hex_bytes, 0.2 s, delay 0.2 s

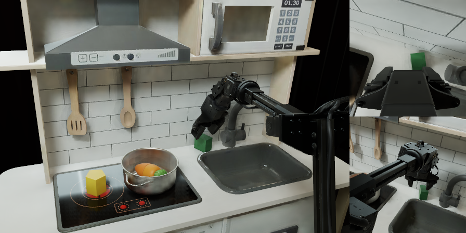R 87 350 735, -29 89 36, 78 0 62, 44. Camera 418, 1 39 92, 100 -4 0

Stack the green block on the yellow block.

81C81E81580681480A234
